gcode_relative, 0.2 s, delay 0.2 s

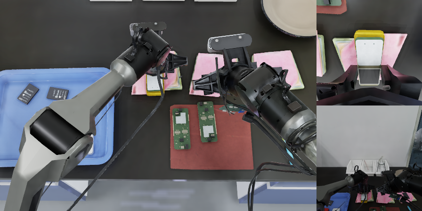R 354 -142 164, 53 9 -85, -16 99 0, 61. L 435 15 56, 31 -1 -95, -4 100 -2, 41. Camera 5 -2 854, 38 1 -93, 0 -100 -1

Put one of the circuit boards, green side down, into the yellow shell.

T1 G91 G1 X0.0 Y0.0 Z0.0 A0.0 B0.0 C0.0 S61.8
T2 G91 G1 X0.0 Y-0.6 Z-0.6 A0.0 B0.0 C0.0 S0.0
